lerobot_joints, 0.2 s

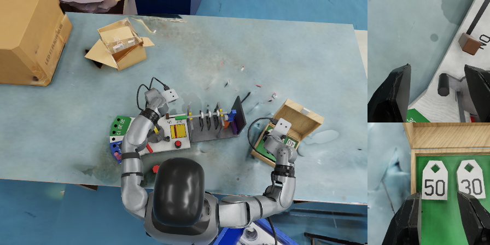R joints -28 -60 -5 11 103 59 -55, 318 -346 68, 50 -28 -82, -49 -87 -1, 36. L joints -97 29 -82 52 -24 59 -58, 401 131 71, 20 -2 -98, -81 -57 -15, 54. Camera -30 9 983, 38 1 -92, 8 -100 2
{"right_j1.pos": -27.9, "right_j2.pos": -59.8, "right_j3.pos": -4.7, "right_j4.pos": 11.1, "right_j5.pos": 103.3, "right_j6.pos": 58.7, "right_j7.pos": -55.1, "right_grip.pos": 45, "left_j1.pos": -96.6, "left_j2.pos": 28.7, "left_j3.pos": -82.4, "left_j4.pos": 52.4, "left_j5.pos": -24.3, "left_j6.pos": 59.5, "left_j7.pos": -58.4, "left_grip.pos": 68}

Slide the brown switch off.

{"right_j1.pos": -27.9, "right_j2.pos": -59.8, "right_j3.pos": -4.7, "right_j4.pos": 11.1, "right_j5.pos": 103.3, "right_j6.pos": 58.7, "right_j7.pos": -55.1, "right_grip.pos": 46, "left_j1.pos": -98.4, "left_j2.pos": 27.6, "left_j3.pos": -83.0, "left_j4.pos": 54.7, "left_j5.pos": -23.3, "left_j6.pos": 59.7, "left_j7.pos": -58.6, "left_grip.pos": 71}
